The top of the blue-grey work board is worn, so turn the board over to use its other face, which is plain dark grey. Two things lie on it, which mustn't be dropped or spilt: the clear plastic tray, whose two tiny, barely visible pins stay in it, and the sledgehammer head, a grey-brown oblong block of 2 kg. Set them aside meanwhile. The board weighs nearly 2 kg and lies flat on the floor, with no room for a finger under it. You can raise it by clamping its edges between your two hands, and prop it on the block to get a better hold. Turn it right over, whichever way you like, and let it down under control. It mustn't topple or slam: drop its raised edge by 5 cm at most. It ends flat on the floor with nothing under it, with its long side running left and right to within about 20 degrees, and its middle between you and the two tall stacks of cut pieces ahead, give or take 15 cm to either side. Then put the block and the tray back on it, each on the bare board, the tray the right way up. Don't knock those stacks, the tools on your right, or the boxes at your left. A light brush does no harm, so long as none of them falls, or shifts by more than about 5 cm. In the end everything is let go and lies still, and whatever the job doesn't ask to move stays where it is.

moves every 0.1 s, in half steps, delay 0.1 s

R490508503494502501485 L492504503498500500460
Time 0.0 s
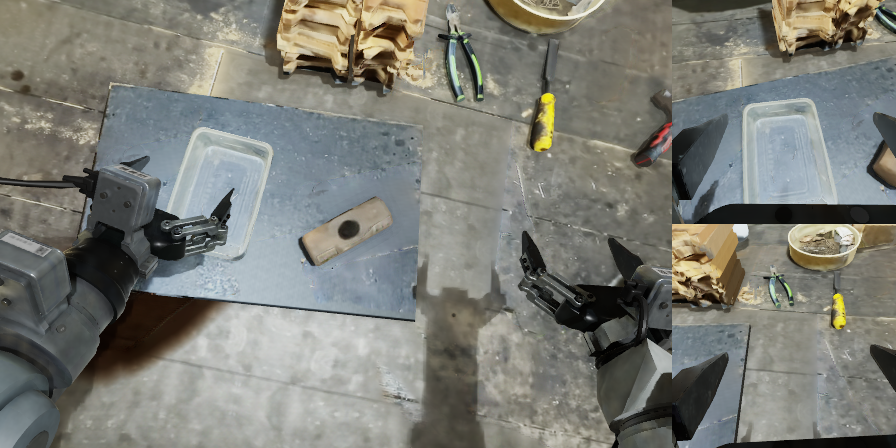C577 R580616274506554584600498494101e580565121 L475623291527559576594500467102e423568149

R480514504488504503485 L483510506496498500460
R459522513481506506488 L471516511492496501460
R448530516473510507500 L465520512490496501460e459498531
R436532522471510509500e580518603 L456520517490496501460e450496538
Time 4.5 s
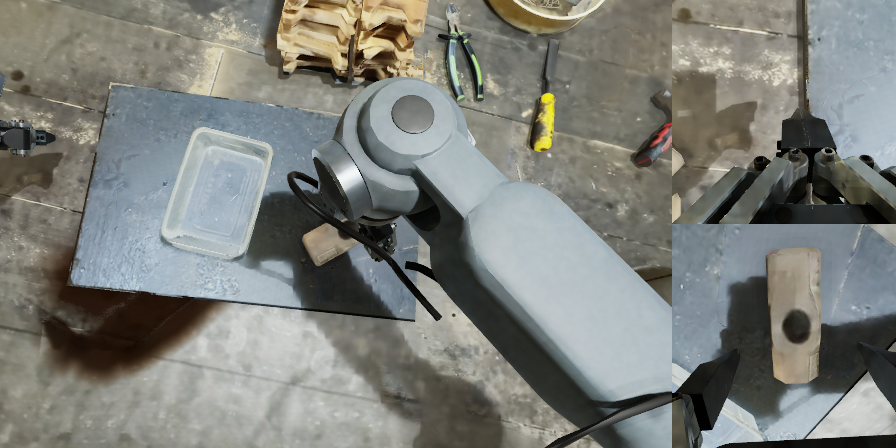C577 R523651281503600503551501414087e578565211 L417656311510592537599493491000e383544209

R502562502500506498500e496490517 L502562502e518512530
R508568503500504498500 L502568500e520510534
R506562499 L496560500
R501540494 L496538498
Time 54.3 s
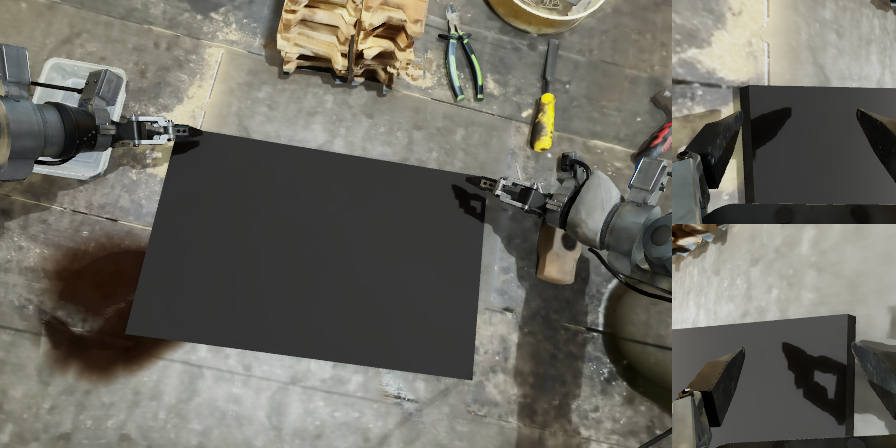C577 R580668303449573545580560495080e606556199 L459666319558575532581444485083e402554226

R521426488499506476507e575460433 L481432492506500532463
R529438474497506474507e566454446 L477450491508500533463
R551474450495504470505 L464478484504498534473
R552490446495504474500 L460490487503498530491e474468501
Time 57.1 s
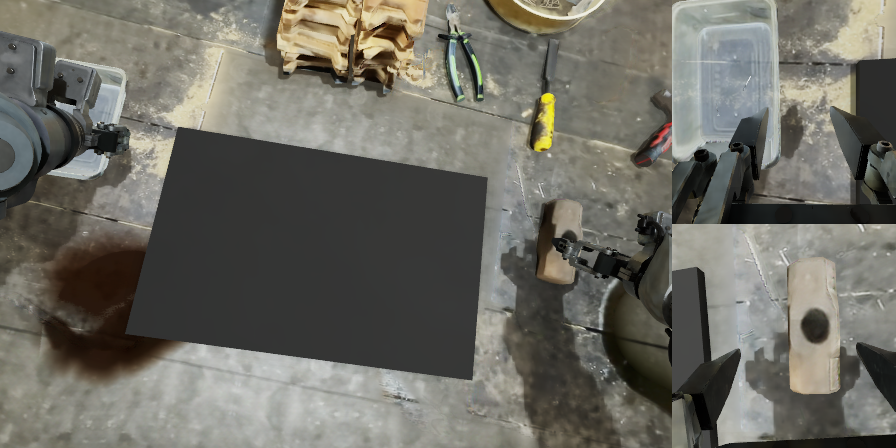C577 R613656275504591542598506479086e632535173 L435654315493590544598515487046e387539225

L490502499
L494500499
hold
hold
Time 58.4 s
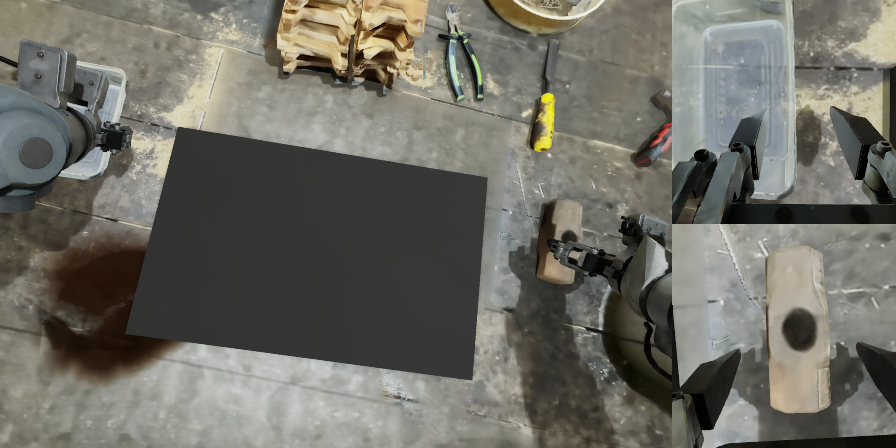C577 R617665276509591541597501477086e628540177 L431664320487589544597520487046e394545228

R505554524 L487552530
R510546517 L487544524e533512524
R512532513 L486528520e520504520
R505522509 L492516515
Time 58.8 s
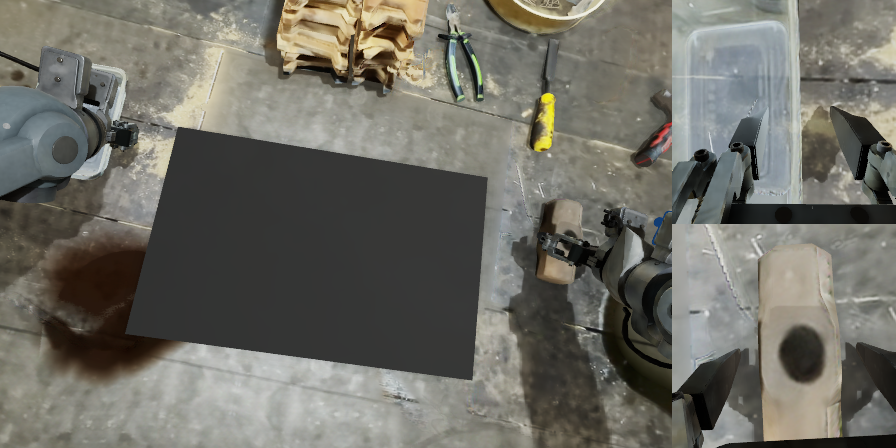C577 R618674281509591541597501477086e623545183 L430673325486588545597521487046e400548232

R503510506500500500460 L497508506500500500460
R498504504502500500460 L498502504500502500460
R496502502502500500460 L500498504502502500465
R496502498500500500460 L500498504502500500485
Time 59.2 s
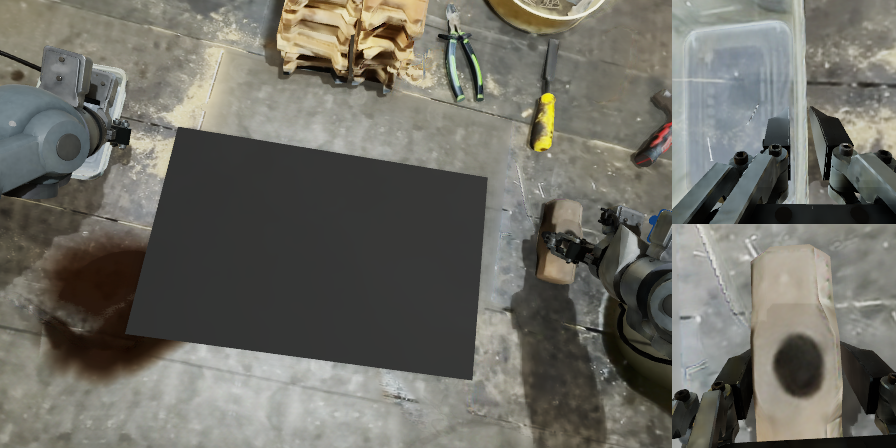C577 R618676282509590542597501477055e622547184 L429675326486589544597521487009e402549233

R500502498500500498460
R500502498500500500460
R500502498500500500460
R500496498 L502488500
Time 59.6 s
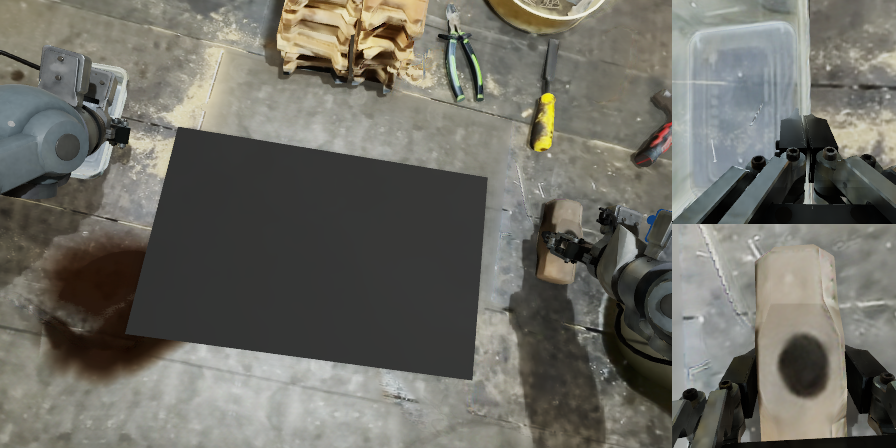C577 R618676282509590542597501477052e622547184 L429675326486588545597522487002e402548233

R500490498 L502476500
R500486498 L500466502
R500484504 L500464502
R501482510 L502466504
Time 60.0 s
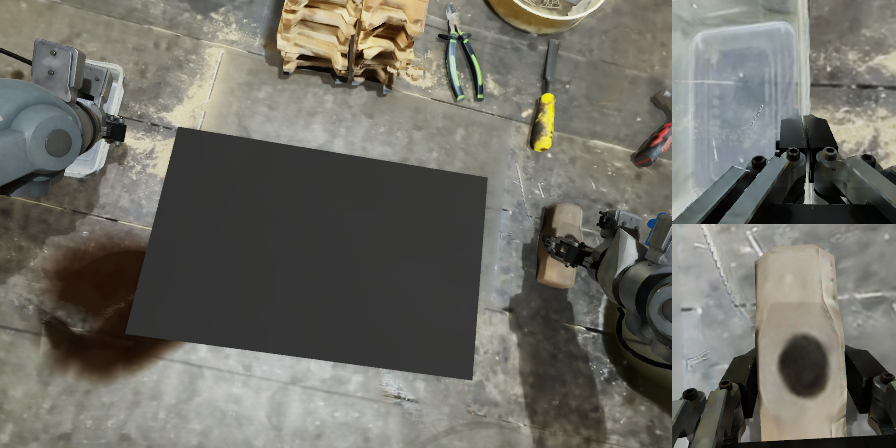C577 R618675280509591540597500477052e622546183 L429670326486588545597522487002e399547233

R500482516 L504476504
R500480518 L504480504
R500478520 L500482502
R503476522 L500480504
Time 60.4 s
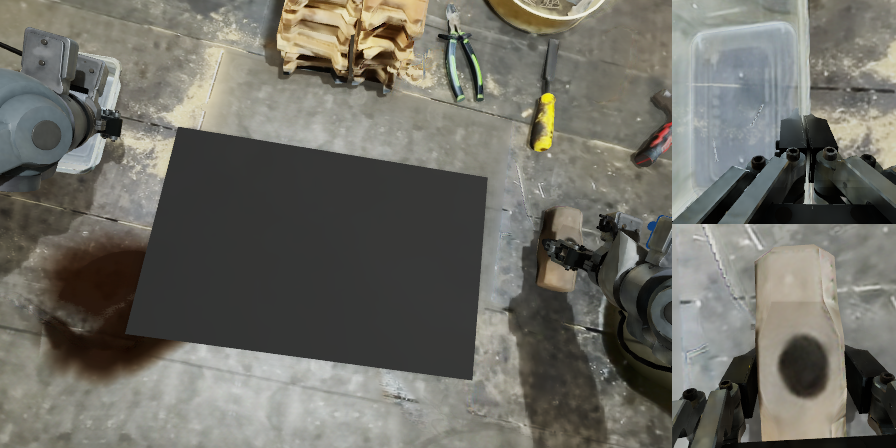C577 R618675278509591539597500477052e623546183 L429666326487588545597521487002e397545232

R503474526 L500480504e491482509
R503474528 L502480504e491480511
R503474528 L498482504
R503474528e507486509 L500490502
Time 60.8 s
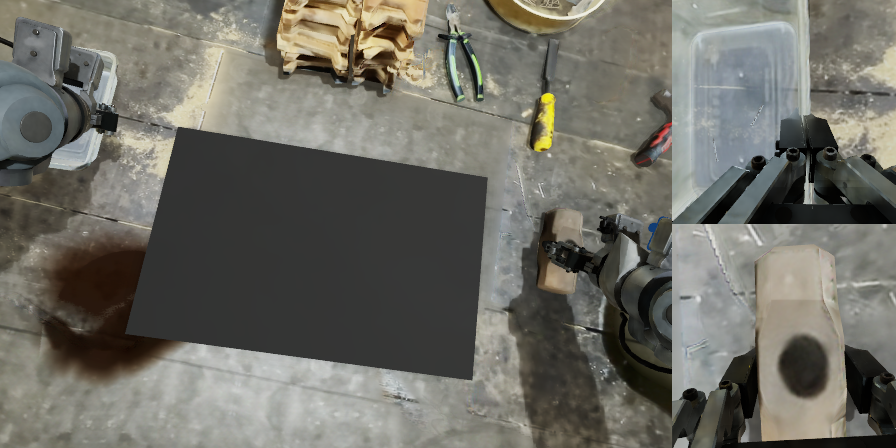C577 R617675278509592539597500477052e623545182 L429663326487588545597521487002e395542233

R503474530e507488509 L500494502
R506474532506500499490 L498496502
R504474536508500499490
R503478528
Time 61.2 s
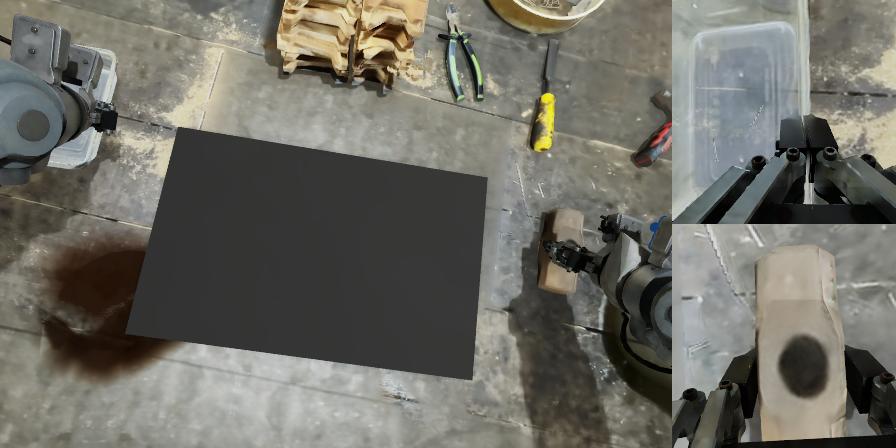C577 R618674278509591539597500477052e624544183 L429662326487588545597521487002e395542233

R502488516
R501496506
hold
hold
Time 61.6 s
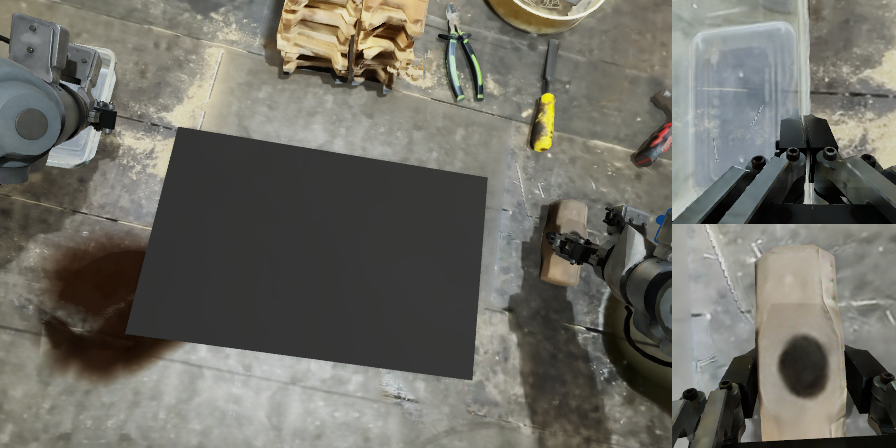C577 R618672281509591541597500477052e624544183 L429662326487588545597521487002e395541233

hold
hold
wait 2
R494494499 L515500490
R490486497 L528500481
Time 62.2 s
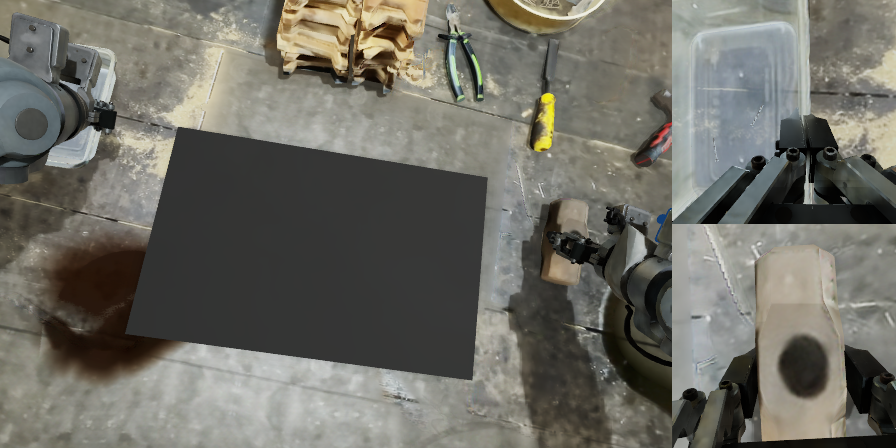C577 R618672281510591541597500477052e625543183 L429662326486588545597522488002e395542233

R477472497 L550502466
R465464496 L564502458
R468472500 L555502469
R455480497 L553502470
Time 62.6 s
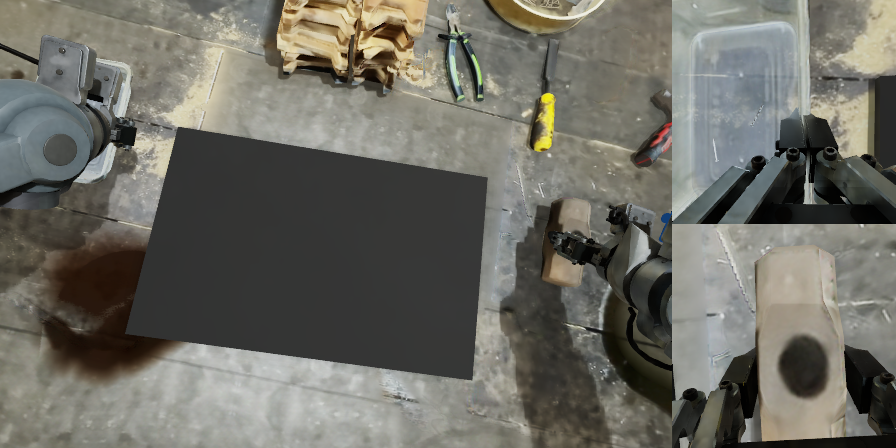C577 R615667281510590541597500477052e626542182 L437662320486588545597522487002e395543232

R447484490 L552500466
R441484491 L566502458
R429490494 L570502458
R427496496 L566502458
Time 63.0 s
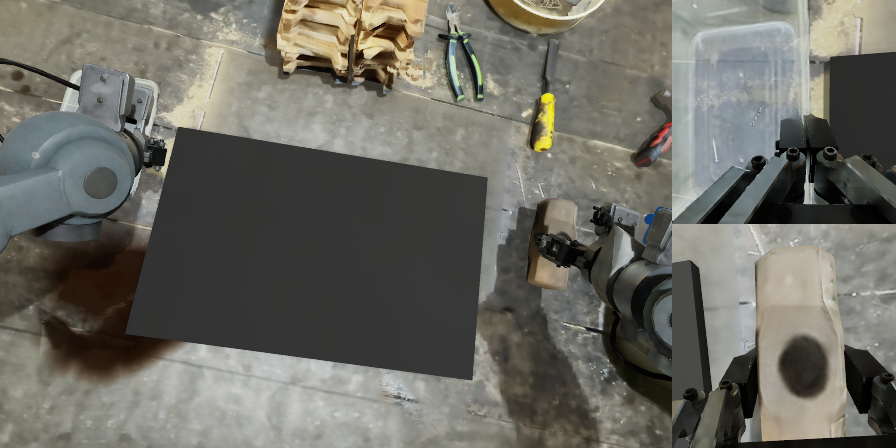C577 R606664279510591541597499477052e626542181 L447662313486588545597522487002e397546231

R427500492 L566502458
R426500490 L563502456
R426500490 L563502456
R428502490 L563504456
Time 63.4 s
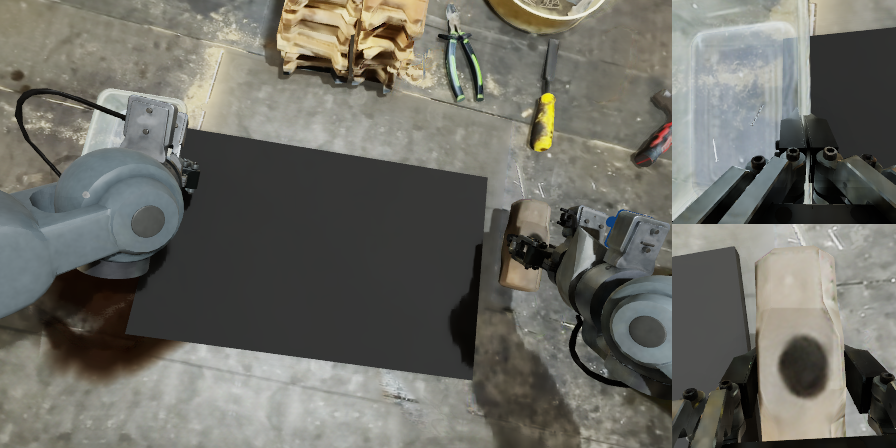C577 R594664278511590541597499476052e623546181 L458662306486588545597522488002e401550230

R424502489 L563504456
R424502487 L561502455
R426502486498496502490 L563502456
R424502487 L563502456
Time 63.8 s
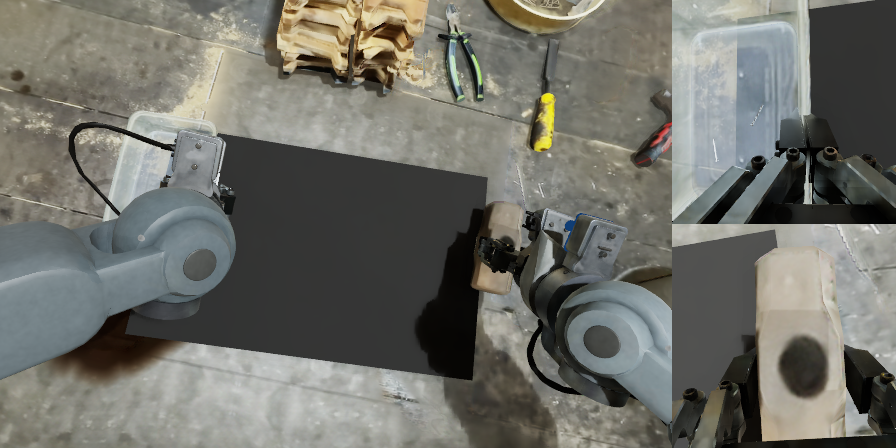C577 R582664277511590542597500476052e620550183 L470662297486588545597522487002e406555229

R424502487 L563502456
R430502488 L561504457e536536482
R436508487 L556506461e536534480
R447510490 L544508467
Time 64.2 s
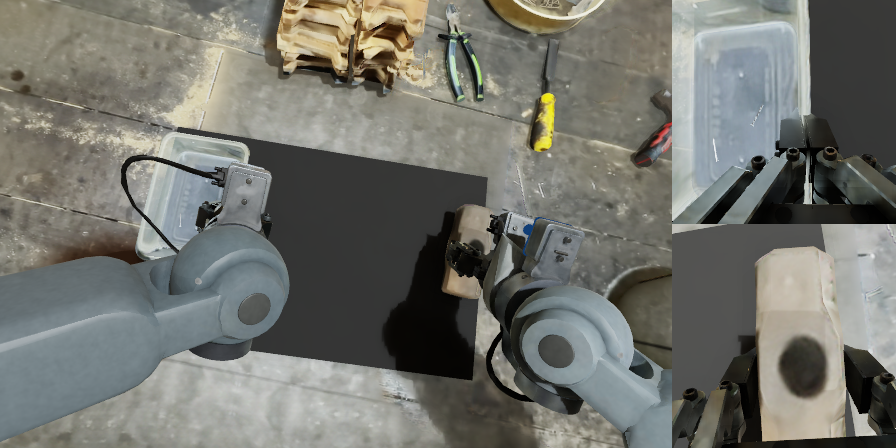C577 R570664275510591541597500477052e616553184 L482662289486588545597522487002e412560228

R454512489 L539506475500498500499
R465510490 L526506483
R479514492 L516514486
R487518493 L507520491
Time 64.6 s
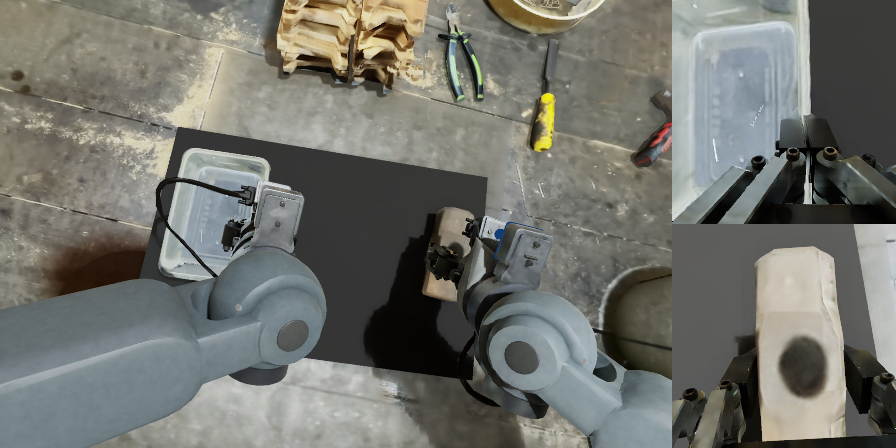C577 R564666274509591541597501477052e613556186 L489663285486588545597522488002e417564226

R489520495 L505522493
R487518493 L505518495
R483514494 L505516495
R485514494 L504516498
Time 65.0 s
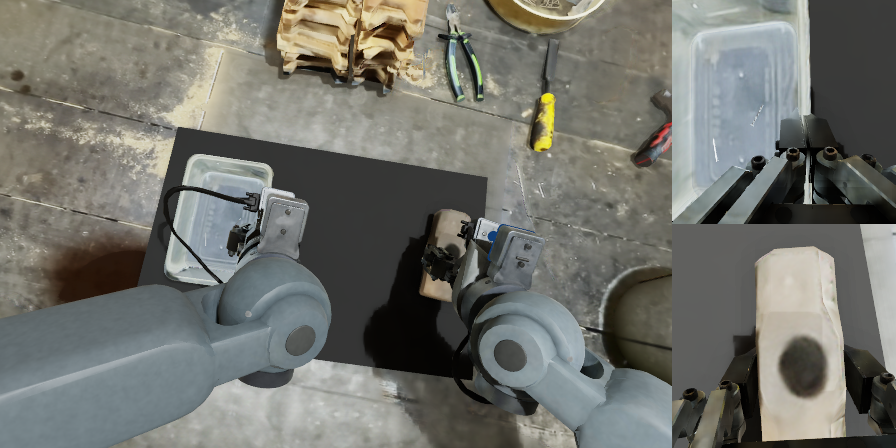C577 R564669274510591541597500477052e611557186 L490667284486588545597522488002e419565226

R487514495 L502518498
R489512493 L500514500
R489510491498496500530 L500508498500500500534
R489510489498496500530 L502504500500500500534
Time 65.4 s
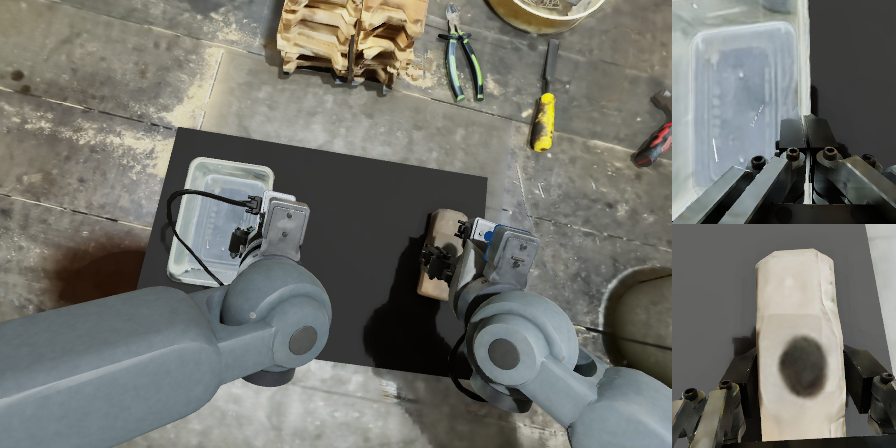C577 R563670275510590542597500477053e610558186 L490669284486588545597522488004e420566225

R488510487498498500527 L502502498500500500527
R489518473494498501510 L502502498500500500509
R491520471494498501500
R491520471494496499500
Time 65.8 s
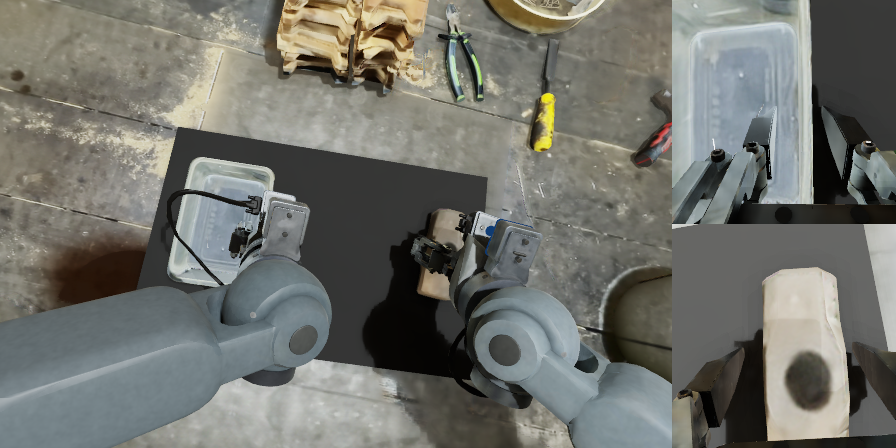C577 R563669277509589544597501477081e610558187 L490669284486588545597522488034e420566225

R492514479
R497508488
R499506494
R500504496
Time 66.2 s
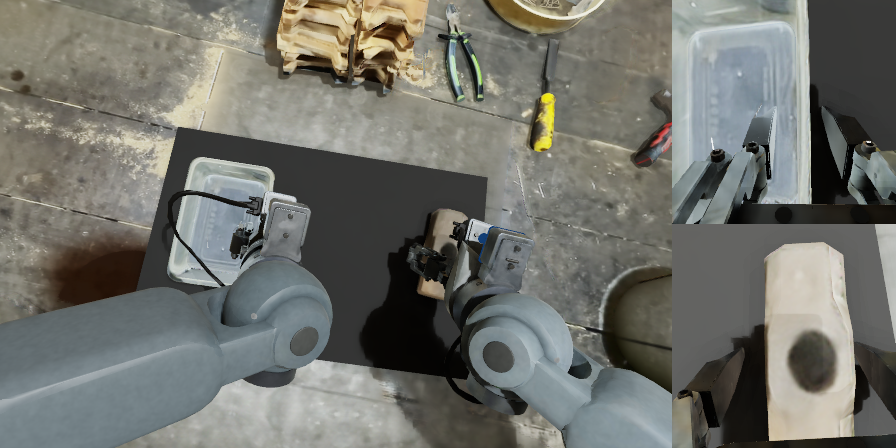C577 R562670275509590542598500478081e610558186 L490670283486588545597522488034e420566225

R500502496
hold
hold
R499488494 L502488496
R499476490 L503476490
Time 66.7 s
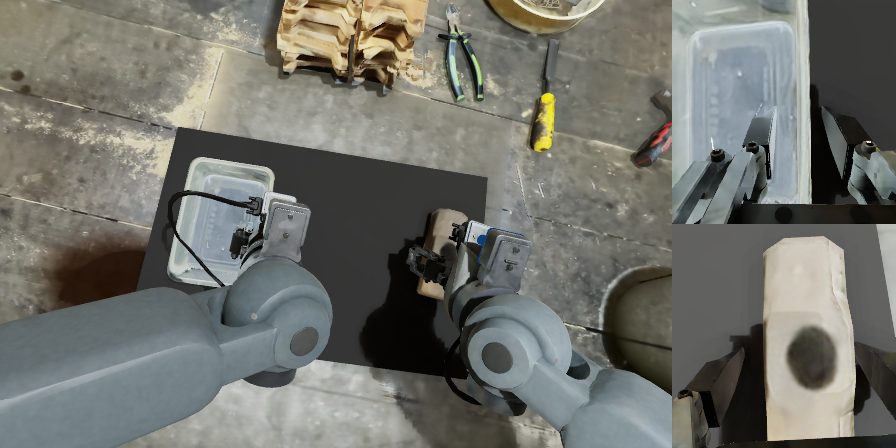C577 R562671274509590542598500479081e610558186 L490669283486588545597522488034e420566225

R494450481 L505450477
R493430473 L506430467
R497408472 L500410468
R503396473 L489398471
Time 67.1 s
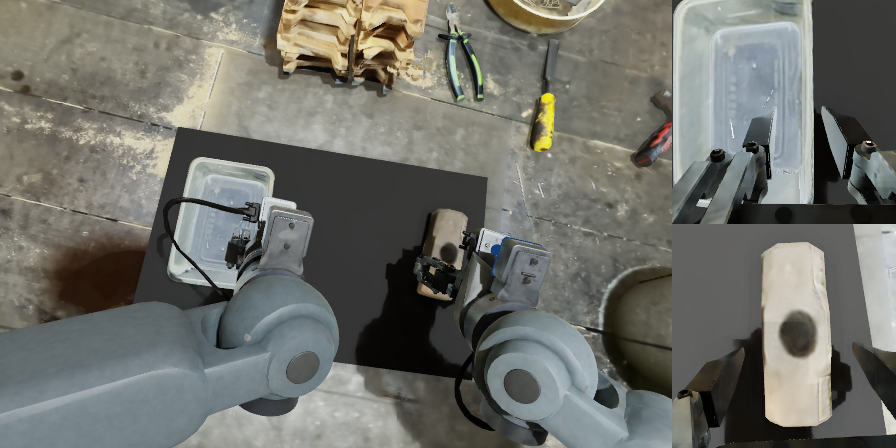C577 R562661269510591541598499478081e615555183 L490659279485588545597523488034e416565224

R510398481 L478400482e451482479
R510404485 L480408486e457484479
R509430491 L484436488
R506450497 L489454493
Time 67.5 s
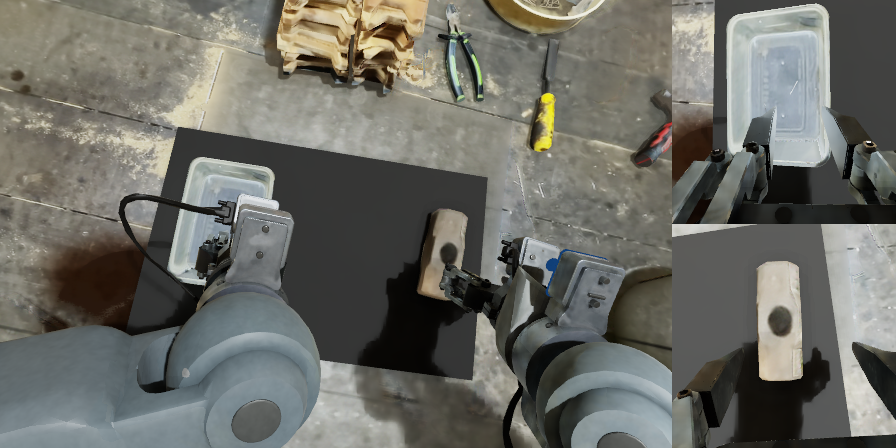C577 R565643264510591541598499478081e623547178 L485642275485588545597523488034e408561222

R502476500 L495478495
R500488504 L498490500
R500496504
R500496504
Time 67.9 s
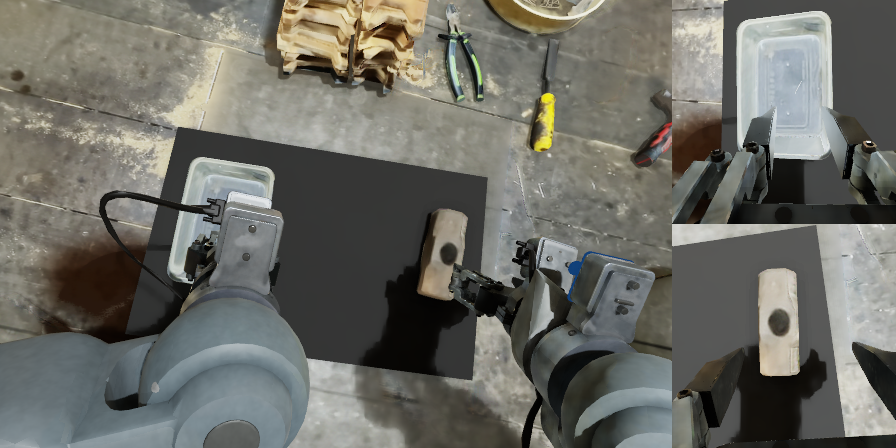C577 R566639263509591541598500479081e625545177 L484637274486588545597522488034e406560221

R500496504
R500496504
hold
hold
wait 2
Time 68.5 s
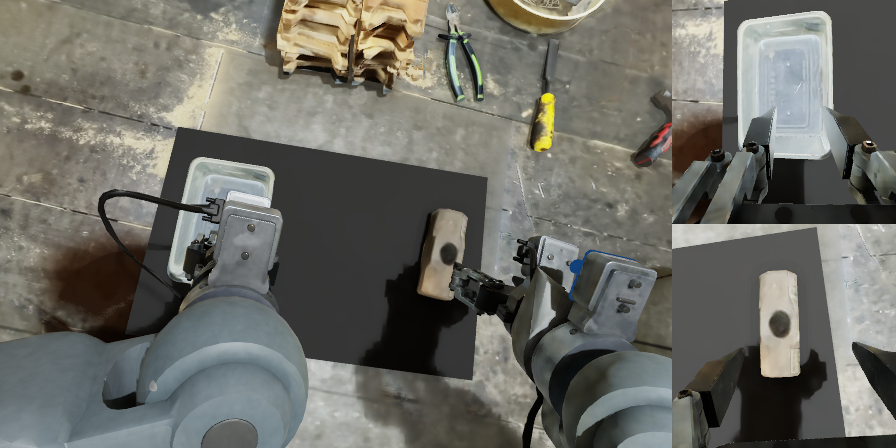C577 R566638263509590542598500479081e625545177 L484637274486588545597522488034e406560221

hold
hold
hold
hold
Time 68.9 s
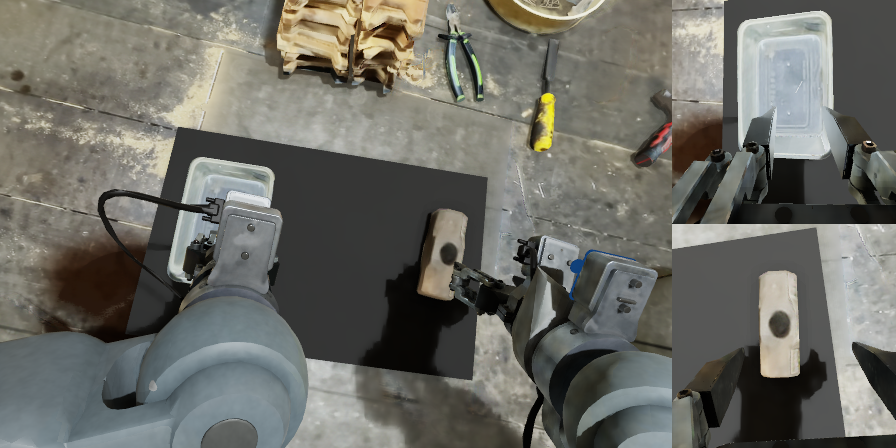C577 R566638263509590542598500479081e625545177 L484637274486588545597522488034e406560221

hold
hold
hold
hold
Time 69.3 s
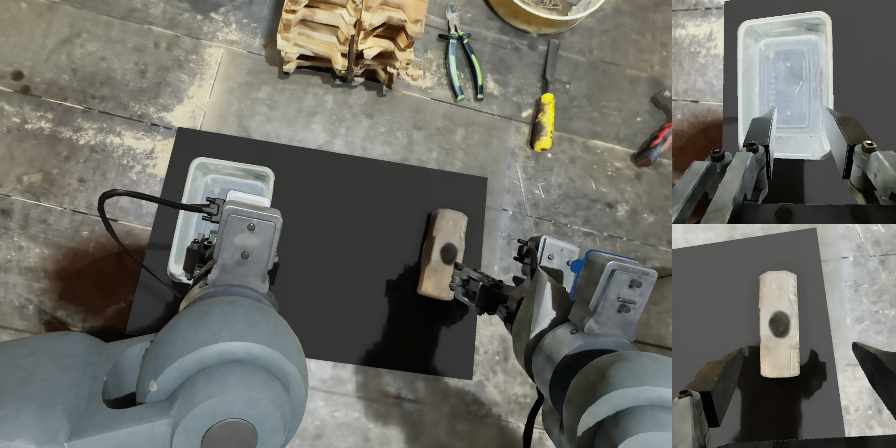C577 R566638263509590542598500479081e625545177 L484637274486588545597522488034e406560221

hold
hold
hold
hold
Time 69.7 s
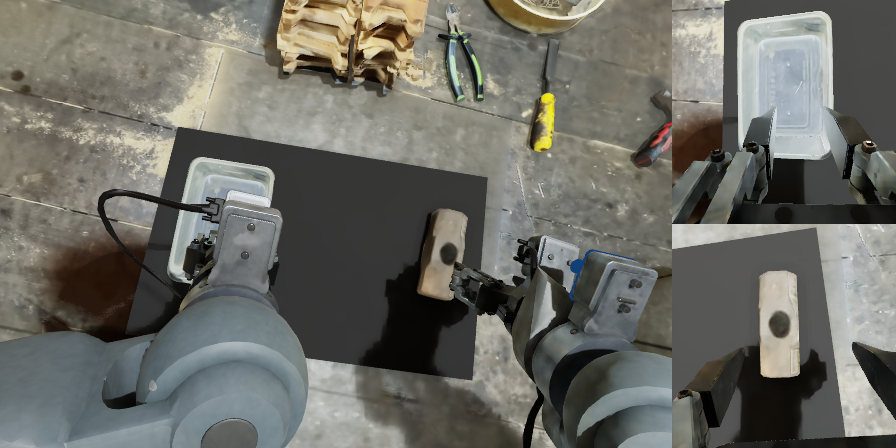C577 R566638263509590542598500479081e625545177 L484637274486588545597522488034e406560221

done
